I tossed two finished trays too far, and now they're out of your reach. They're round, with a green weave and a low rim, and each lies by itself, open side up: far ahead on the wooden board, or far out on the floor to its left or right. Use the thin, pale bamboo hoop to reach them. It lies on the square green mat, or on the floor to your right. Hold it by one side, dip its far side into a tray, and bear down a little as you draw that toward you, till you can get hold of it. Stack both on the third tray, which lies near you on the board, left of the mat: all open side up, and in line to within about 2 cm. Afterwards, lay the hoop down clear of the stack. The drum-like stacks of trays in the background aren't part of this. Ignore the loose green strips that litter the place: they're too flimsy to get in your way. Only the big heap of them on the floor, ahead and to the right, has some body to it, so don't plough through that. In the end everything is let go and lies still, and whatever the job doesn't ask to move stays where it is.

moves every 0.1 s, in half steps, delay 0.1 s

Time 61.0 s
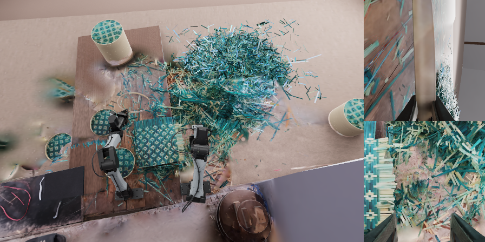C570 R510787329493587549599501513050 L380842396518540590513408538014

L496626462462498496490
L498618464464498496490
L500616466464500496490
L498616466464500496490
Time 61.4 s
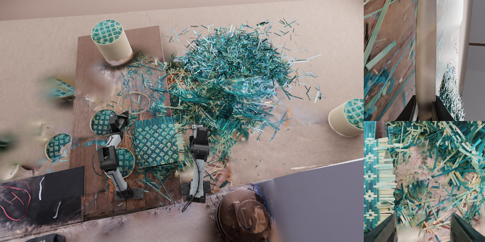C570 R510787329493587549599501513050 L379844396517541590514409539014

L500608466466500496490
L502592468470500494490
L503558474478500495490
L501518490492500498490
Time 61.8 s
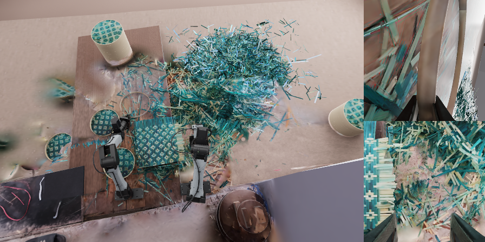C570 R510787329493587549599501513050 L380859391518554582512416552013

L500478508
L499470512508500498490
L499472512508500498490
L499472512508500498490
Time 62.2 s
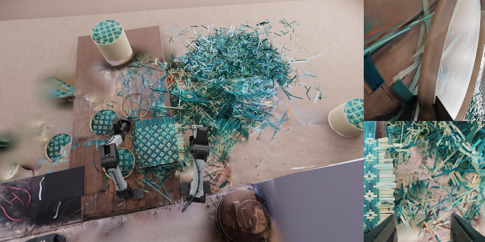C570 R510787329493587549599501513050 L380862389518557580512418556013

L499472510508500498490
L499472510508500498490
L499474510508500498490
L499474510508500500490
L499474510508500500490
L498472502508500500515
L494472492508500500515
L491462479508500500512
L490462465506500502500
